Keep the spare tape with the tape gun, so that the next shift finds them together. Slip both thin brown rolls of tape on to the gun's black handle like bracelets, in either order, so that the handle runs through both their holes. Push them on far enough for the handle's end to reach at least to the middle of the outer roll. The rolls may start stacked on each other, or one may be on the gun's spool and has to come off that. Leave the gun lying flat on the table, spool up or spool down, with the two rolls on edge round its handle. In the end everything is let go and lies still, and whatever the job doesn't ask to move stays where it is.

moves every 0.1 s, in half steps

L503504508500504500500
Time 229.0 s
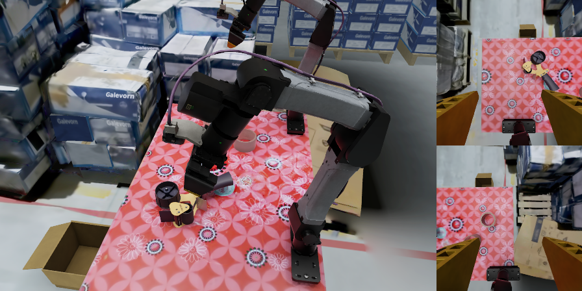C540 R511620549451587509516499599093 L485622372453588507513499599093

L506506517502506502500
L516518540504516503500
L523522564507524509500
L527518579510532515500
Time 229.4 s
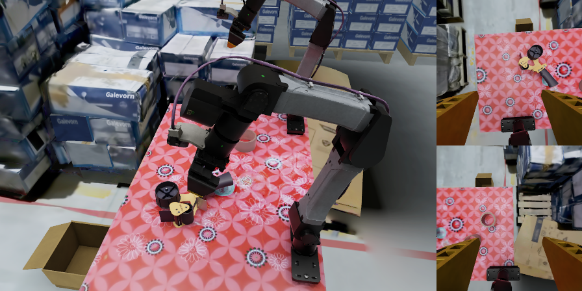C540 R511620549451587509516499599093 L489627377457589511520498598093

L526510585515534520500
L519506578515530520500
L515510581515532520500
L515512585517532520500
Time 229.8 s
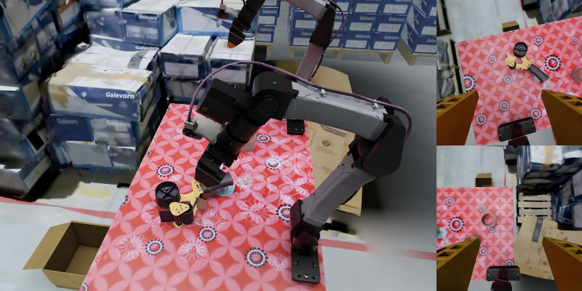C540 R511620549451587509516499599093 L494632389455587522537496593093

L515512581517530518500
L515510581519528518500
L515508583519528518500
L515510581521528517500
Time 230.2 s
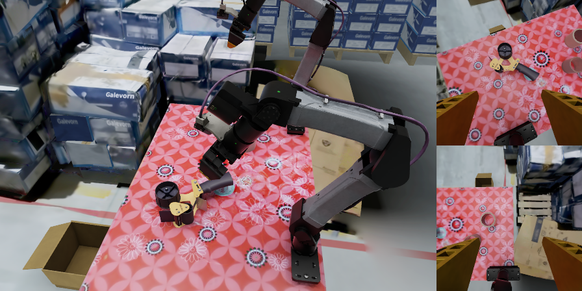C540 R511620549451587509516499599093 L498638401456584533553494585093

L517510582521528517500
L515510585522528517500
L515506585522528517500
L516506587522528517500
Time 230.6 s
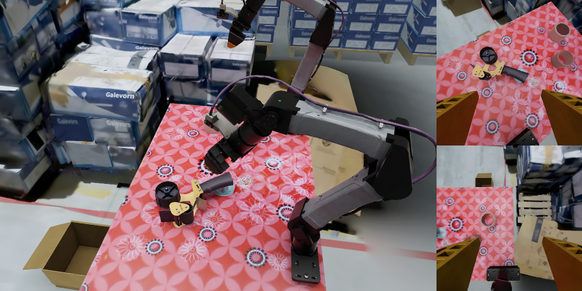C540 R511620549451587509516499599093 L502644413460580544566492575093

L516506589522528517500
L517504584522528515500
L515504585524528515500
L516504587524528517500
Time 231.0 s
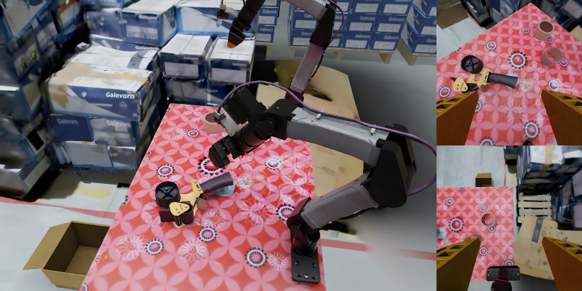C540 R511620549451587509516499599093 L506649424464576554577492563093

L518506586524528515500
L518506588524530515500
L516508591524530513500
L518512590524530513500
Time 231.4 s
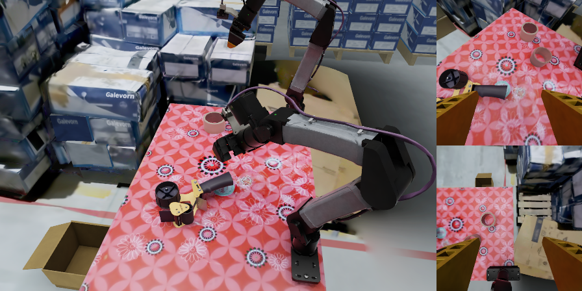C540 R511620549451587509516499599093 L511654436470572563586492550093

L520514592524532513500
L523512594524534515500
L520508592524534515500
L522510592524536515500
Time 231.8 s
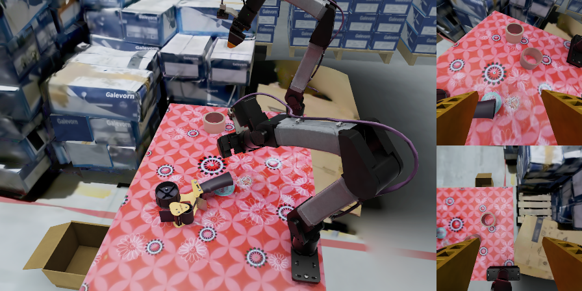C540 R511620549451587509516499599093 L515661447479568570593492536093

L522510592526536515500
L524510588524536515500
L526512587524536515500
L526512587524534515500
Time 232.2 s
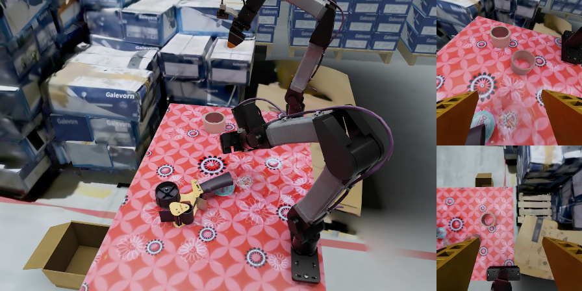C540 R511620549451587509516499599093 L518668459488564576598494521093

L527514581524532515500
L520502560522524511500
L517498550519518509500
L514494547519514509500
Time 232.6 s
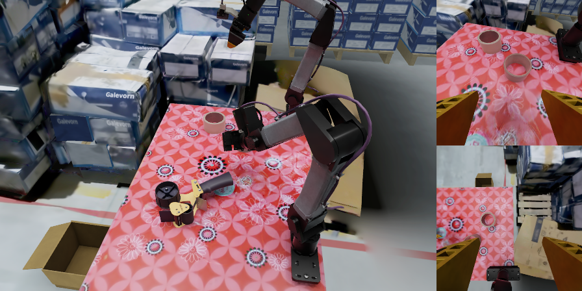C540 R511620549451587509516499599093 L521673467493560580599496511093

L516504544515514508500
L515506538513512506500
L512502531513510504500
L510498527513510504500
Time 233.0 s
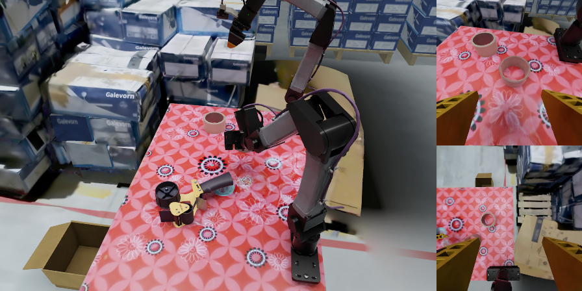C540 R511620549451587509516499599093 L522676471495558581600497508093

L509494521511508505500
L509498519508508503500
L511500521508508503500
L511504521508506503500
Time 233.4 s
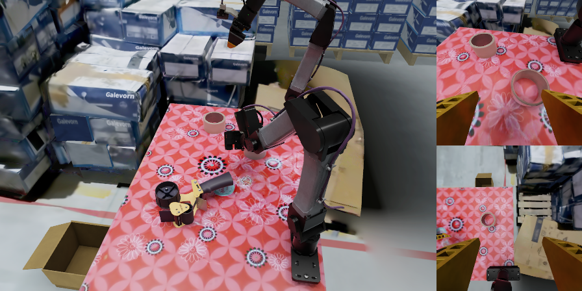C540 R511620549451587509516499599093 L522677472496558582600498507093

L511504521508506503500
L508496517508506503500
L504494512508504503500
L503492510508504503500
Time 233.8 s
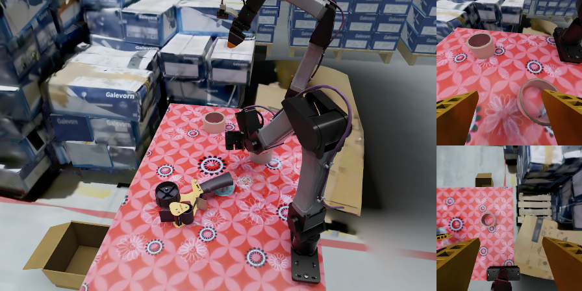C540 R511620549451587509516499599093 L523678474496557582600498506093

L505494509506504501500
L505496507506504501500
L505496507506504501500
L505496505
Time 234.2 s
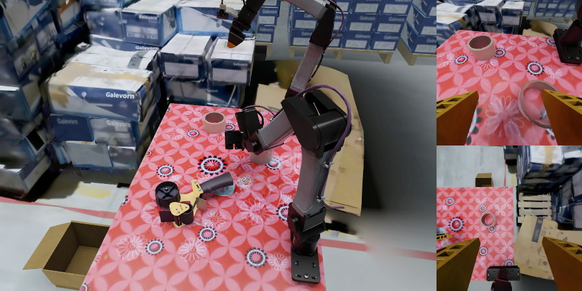C540 R511620549451587509516499599093 L523677474496556583600499506093

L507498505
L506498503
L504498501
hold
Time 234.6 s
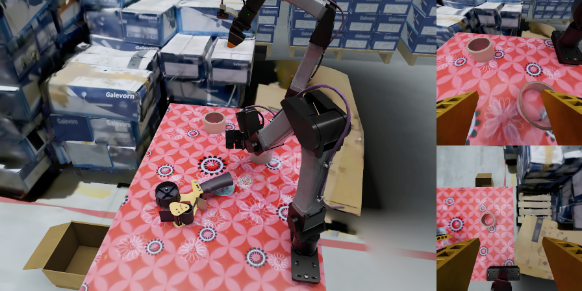C540 R511620549451587509516499599093 L524677475497554584600499504093

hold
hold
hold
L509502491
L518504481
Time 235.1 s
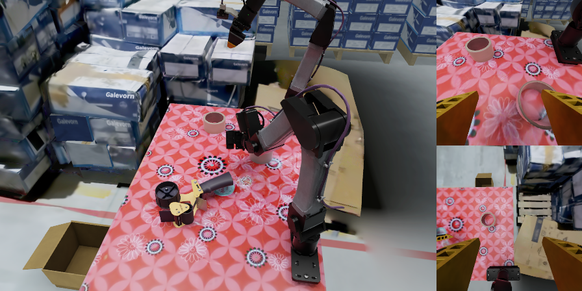C540 R511620549451587509516499599093 L525678474498555584600498503093

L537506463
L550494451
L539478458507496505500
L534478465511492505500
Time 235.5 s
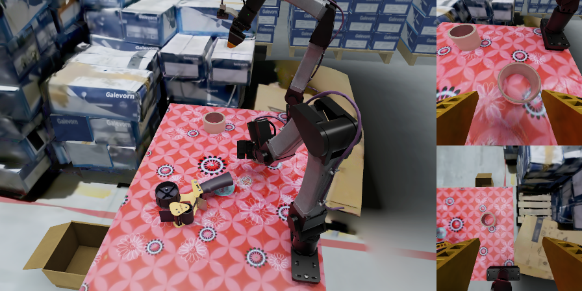C540 R511620549451587509516499599093 L534682466502557582600498499093

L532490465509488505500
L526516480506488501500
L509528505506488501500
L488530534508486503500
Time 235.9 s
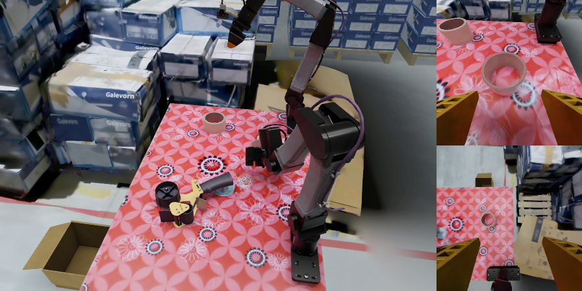C540 R511620549451587509516499599093 L541687462502558582600498499093

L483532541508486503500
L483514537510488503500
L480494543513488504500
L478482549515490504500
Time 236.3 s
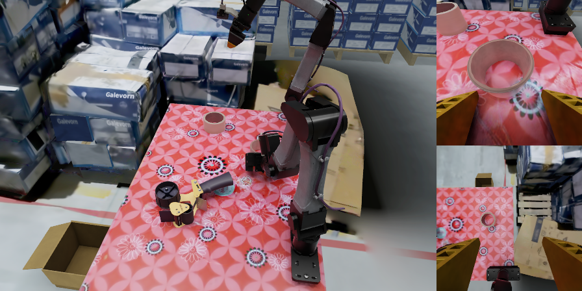C540 R511620549451587509516499599093 L541695465501559581600498500093

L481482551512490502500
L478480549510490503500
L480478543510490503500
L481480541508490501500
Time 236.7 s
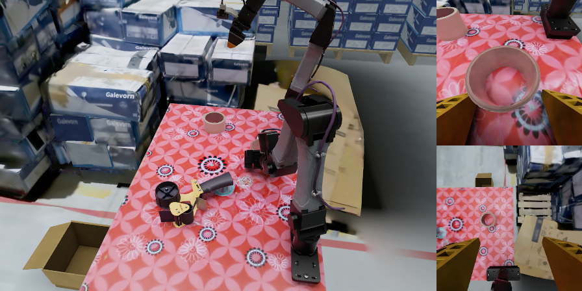C540 R511620549451587509516499599093 L540695469501557582600499500093

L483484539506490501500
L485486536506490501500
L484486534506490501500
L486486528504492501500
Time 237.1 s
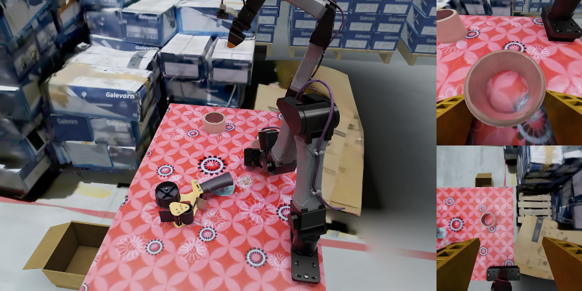C540 R511620549451587509516499599093 L540695472500556583600499500093

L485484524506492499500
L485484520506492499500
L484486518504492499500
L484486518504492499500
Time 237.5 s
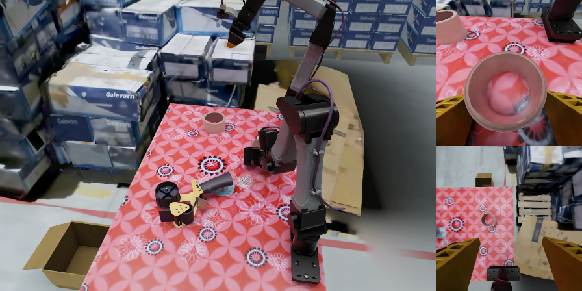C540 R511620549451587509516499599093 L540695472500556583600499500093

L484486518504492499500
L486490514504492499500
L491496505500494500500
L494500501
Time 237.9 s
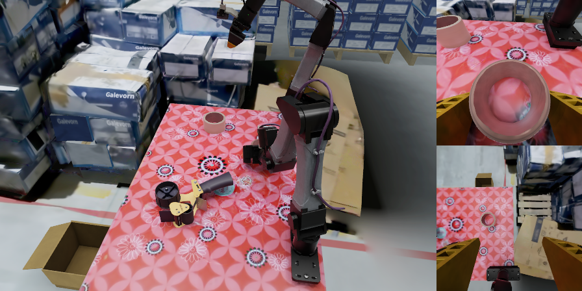C540 R511620549451587509516499599093 L539693474499554584600499502093

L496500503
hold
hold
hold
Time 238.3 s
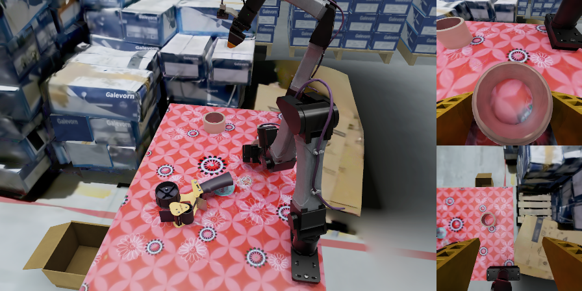C540 R511620549451587509516499599093 L539693475498554584600499503093

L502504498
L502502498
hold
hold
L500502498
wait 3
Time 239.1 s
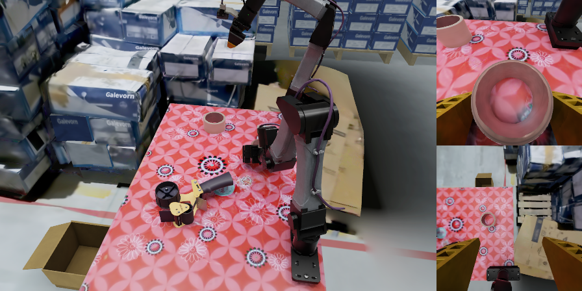C540 R511620549451587509516499599093 L539693475498555584600499503093

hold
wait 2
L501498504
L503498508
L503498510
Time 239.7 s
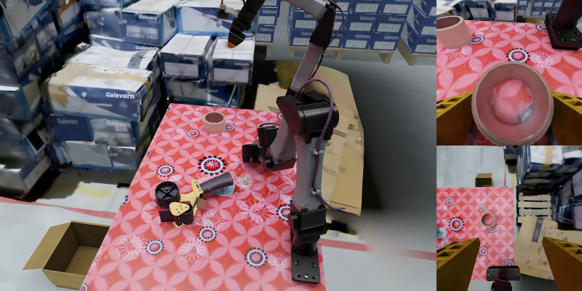C540 R511620549451587509516499599093 L539693475498554584600499503093

L503502510
L505504505500500500484
L504508501498500500483
L504510499498500498491
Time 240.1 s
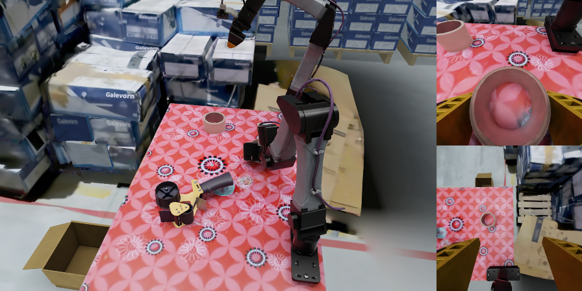C540 R511620549451587509516499599093 L539692476498554584600500503085

L504510499498500498492
L504508499498500498492
L504510499498500498492
L504500497
L504492497496500501490
L501480494489504506490
L501466490481510509490
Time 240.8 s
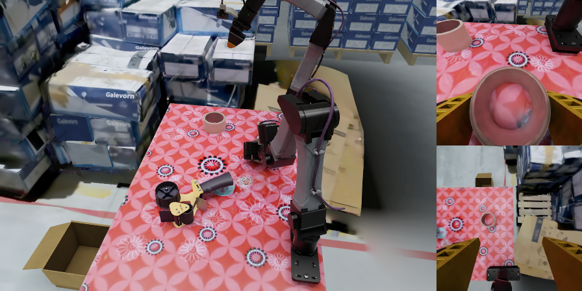C540 R511620549451587509516499599093 L539692477498556583600500503085

L497460478474516516490
L493456475470522520490
L490464467465526525490
L484476458459526526490
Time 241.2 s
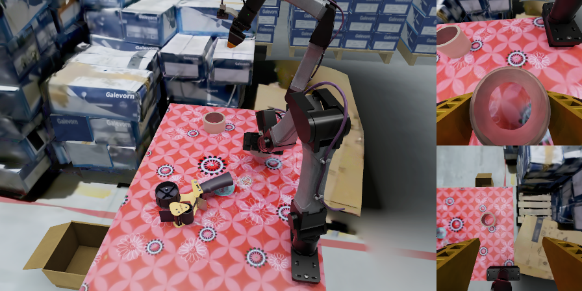C540 R511620549451587509516499599093 L538686476499567574599509494085

L483484448457528526490
L482486444457528526490
L480486440457528526490
L478482440457528526490
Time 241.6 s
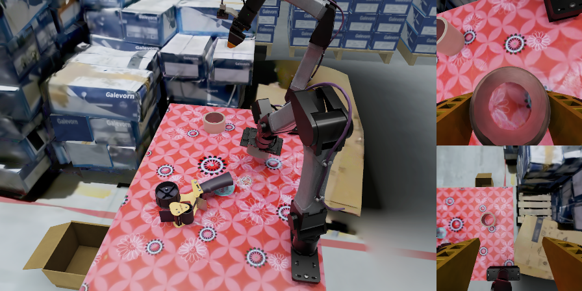C540 R511620549451587509516499599093 L536685471500580561597516480085

L478480440459528526490
L476482441459528526490
R495508495499498496500 L478486438457528526490
R492516489499496494500 L475490437457528526490
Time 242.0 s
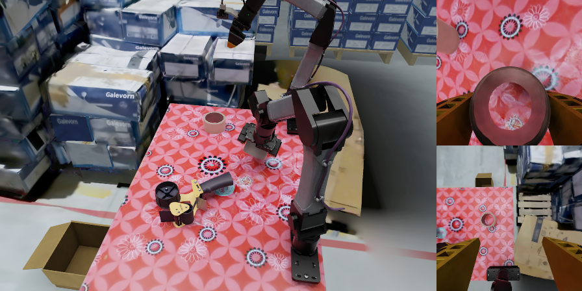C540 R511620549451587509516499599093 L533682466496589545591522464085

R483540478500494484500 L475496435455528526490
R473562463501490476500 L475504433451528525490
R478558473501494478500 L482508444462520517490
R477560477503496475500 L485508448464518515490
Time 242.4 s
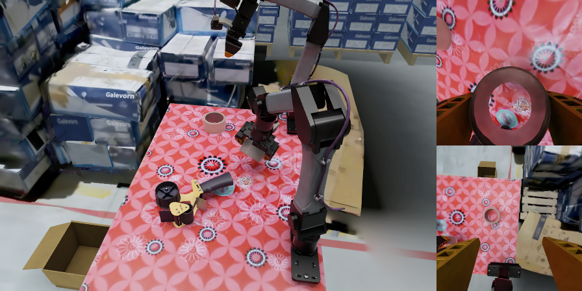C540 R507627543460591504509499600093 L529681460489595529582525449085

R475560477505496477500 L487504449466518515490
R472564469505494475500 L486500453466518515490
R469574468504492471500 L484500454466520515490
R470576470504492471500 L485502450464520517490
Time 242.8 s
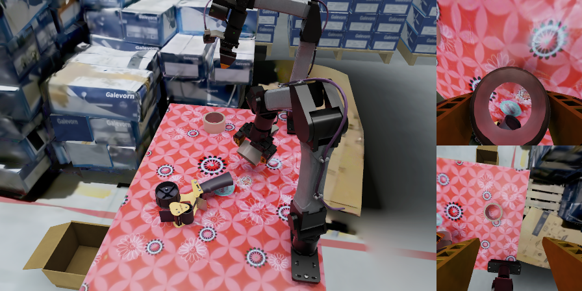C540 R503636538472596502502498600093 L527681457483597518577525441085

R472572471504494473500 L487504451464520515490
R473574467504492471500 L489504449462520515490
R473574467506492469500 L487502449462522517490
R475570467506492471500 L487500449462520515490
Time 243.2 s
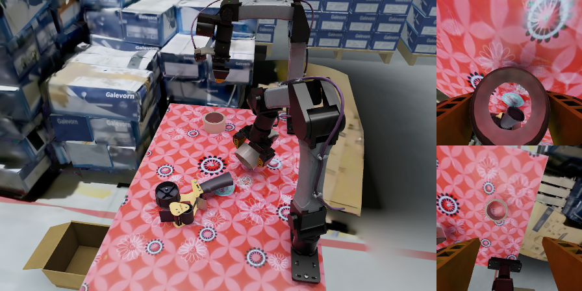C540 R498649531487599501495498600093 L525682453476597507569522431085

R473566467506492473500 L485500448462520517490
R471560468505492475500 L483502448460522517490
R472552469505492477500 L485502448460520516490
R474558469505492475500 L485502448458520516490
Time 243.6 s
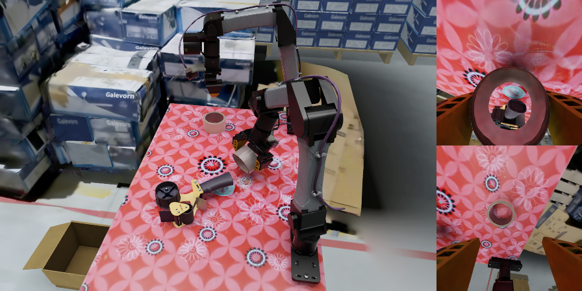C540 R492660526500600501488499599093 L522683449468595496562518423085

R478558469505492475500 L483500448460520517490
R482554470505492475500 L485500448460520517490
R495536478505494479500 L488498453467516512490
R502528484506496483500 L489502451467514510490
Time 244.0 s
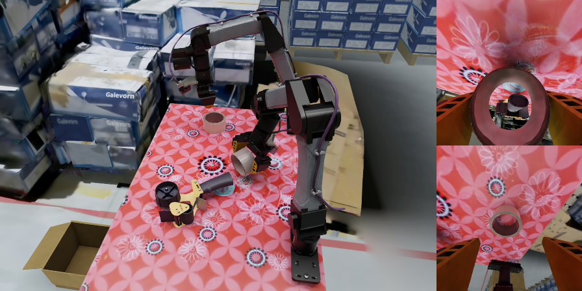C540 R487668521508600502483500599093 L520684447461591489555514417085

R506524487506498483500 L487506451467514508490
R504524487506498483500 L489508449467514508490
R506528487506498483500 L491510447467512508490
R511524490506498483500 L493510446469510506490
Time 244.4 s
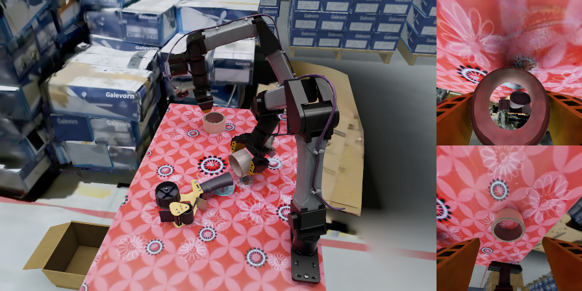C540 R486672519510599502482500598093 L518684446457589486551512415085

R513516492504498485500 L497510448470508504490
R511512494504500487500 L497514446472508504490
R511512494504500487500 L497518444472508502490
R511514494504500487500 L495520444472508502490
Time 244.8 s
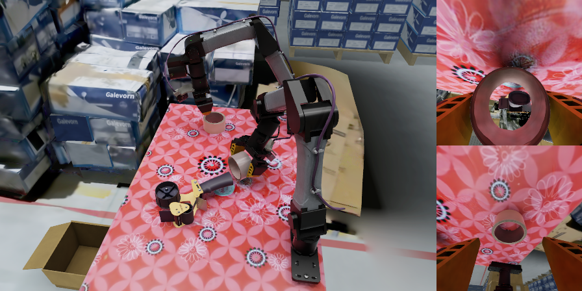C540 R485674518512599502481500598093 L518686444454587483549508413085

R511514494505500489500 L493518450476506503490
R513512494505500489500 L494514456480506503490
R512508496505500489500 L497510462482504502490
R512508498505502489500 L497506466484504500490
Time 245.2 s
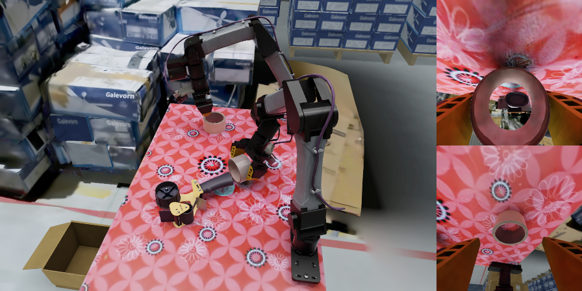C540 R485675517513599502481500598093 L517687442453586481547506412085

R512508498505502489500 L498506468484504500490
R512506498505502491500 L498506468484504500490
R512506498505500491500 L498506468484504500490
R514504500503500492500 L500506470486502500490
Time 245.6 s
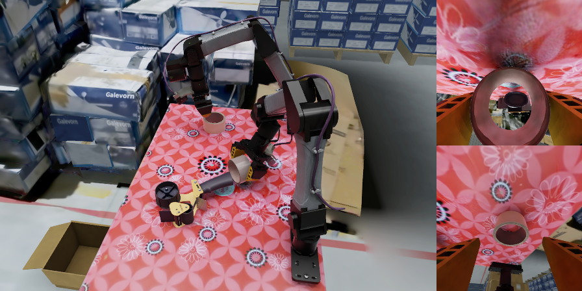C540 R485675517514599503481500598093 L517687441453586480546504411085

R512502502503500492500 L499504474488502500490
R513498504503500494500 L499500480492500499490
R509498505 L500498486494500499490
R508498503 L500498488
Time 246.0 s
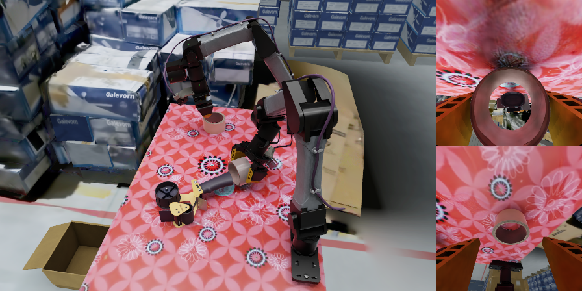C540 R486676517516599504481499598093 L517688439452585477545501411085

R504500501 L501498492
L501498494
hold
hold
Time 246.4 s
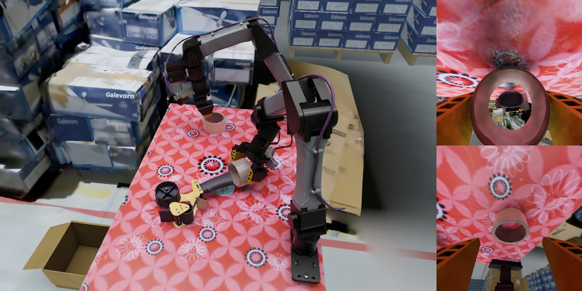C540 R486675517517598504481499598093 L517688438453585476545500411085

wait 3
L492500501501498504490
L486500502501498506490
L471500496501496508490
L460504491503496510490
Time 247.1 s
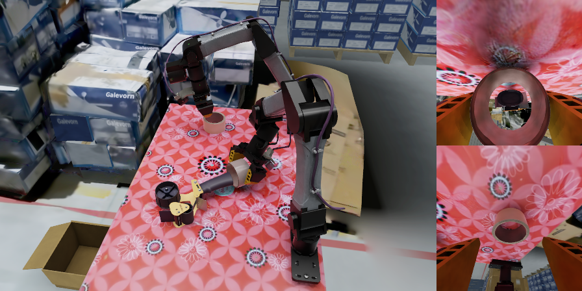C540 R486675517517598504481499598093 L515688437452584474547499412085

L450504487503498508490
L444502491507500507490
R502510500 L439496498511504507490
R502518500 L438492502513506506490
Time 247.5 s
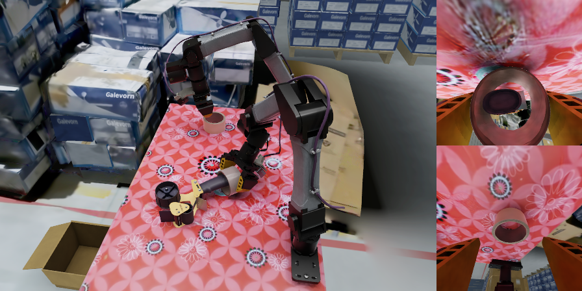C540 R487676517518598504481499598093 L508690430453582469549496413085

R504542499 L436488505513506506490
R498562500 L436488503513506506490
R498570500 L440488504513506508490
R492566499499500508500 L446488505513506508490
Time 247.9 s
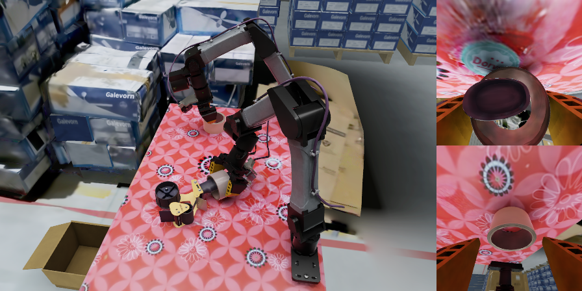C540 R490683518521598505481499598093 L500690426453583469550495413085

R486550498497500510500 L457488512513508508490
R490534499497500510500 L466492517513506508490
R500526502499500510500 L472494520513506508490
R504520503499500508500 L476494519513504508490
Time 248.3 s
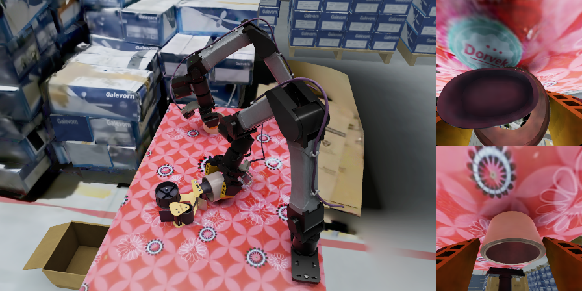C540 R493691518522597505481499598093 L496690425453583470548495412085

R503508504497500510500 L478496519513502506490
R496494503498500512500 L483498521513502506490
R496488503498500514500 L485500520513502506490
R496482503498500514500 L487502520513502506490
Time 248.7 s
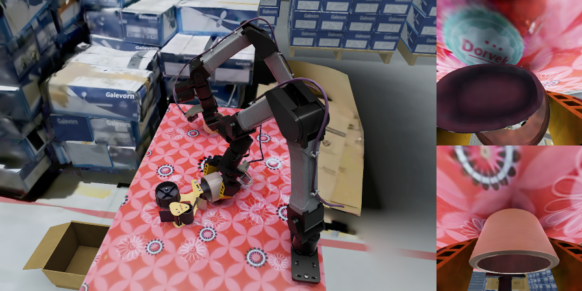C540 R496694519524597505481499598093 L495690424452583470547495412085

R492478503498500516500 L487502520513500506490
R492480503498500514500 L487502520513500506490
R494482503498500514500 L486504518513500506490
R492482503498500512500 L487504520513500506490
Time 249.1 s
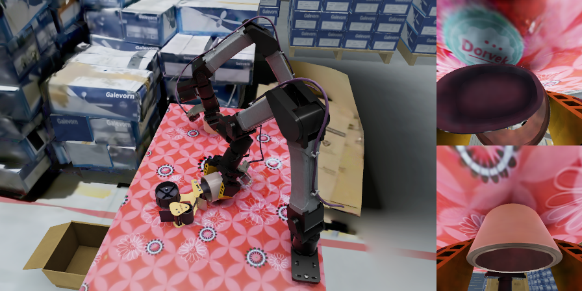C540 R498694519523597505481499598093 L495690424452582470547495412085

R488482502498500512500 L488504518513500506490
R484482502498500514500 L489504520513500504490
R484482502498500514500 L489504520513498504490
R484480502498500512500 L489504520513498504490
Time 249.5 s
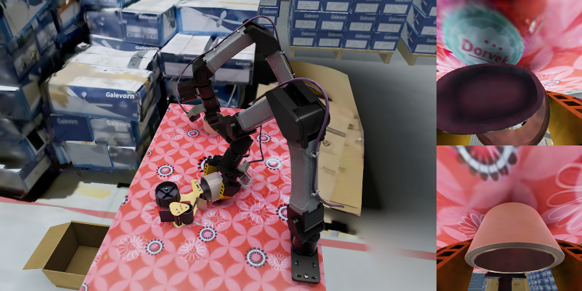C540 R498694519523597505481499598093 L495690424452582471547496412085

R484480502498500512500 L489504520513498504490
R486482502497500510500 L488504518511498505490
R490490501499500508500 L490504517511500505490
R496498501 L490504517511500505490
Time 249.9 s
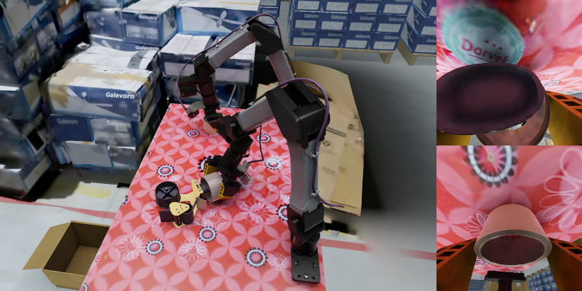C540 R496691519517598505481499598093 L495690424452582471547496412085

L490504517511500505490
L490504517511498505490
L490504517511498505490
L490504517511498505490
L490504517511498505514
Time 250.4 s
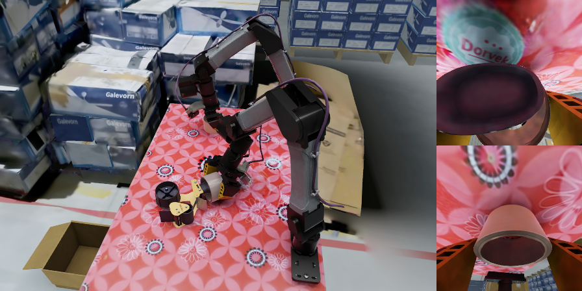C540 R496691519517598504481499598093 L495690424452582471547496412086

L490504517511498505509
L490502515510498503507
L496498513506500501500
R500502500500500498489 L501490508
